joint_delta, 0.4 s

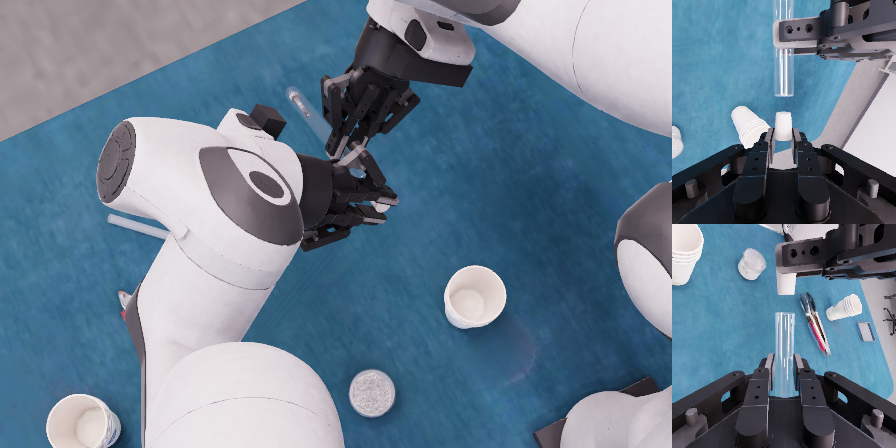R joints 16 13 -13 -122 42 102 119, 452 -80 200, -39 60 -70, 18 79 58, 19. L joints 26 -13 -51 -143 -67 120 -43, 360 -72 242, -18 -67 -73, 35 -73 59, 18. Camera 128 83 1112, 25 -12 -96, -42 -91 0

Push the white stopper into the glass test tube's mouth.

R500500500500500500500481 L510538491514515527502483
